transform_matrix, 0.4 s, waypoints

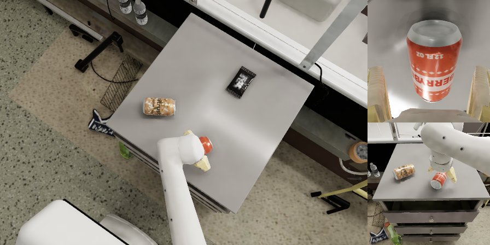R 540 -80 42, 23 -9 -97, 48 88 3, 125. Camera 345 -153 1202, 22 14 -97, 55 -84 0
matrix: -0.846 0.479 0.232 0.540 0.472 0.877 -0.089 -0.080 -0.246 0.034 -0.969 0.042; gripper: 0.125

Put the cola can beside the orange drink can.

matrix: -0.845 0.485 0.224 0.542 0.478 0.874 -0.088 -0.074 -0.239 0.033 -0.971 0.023; gripper: 0.124
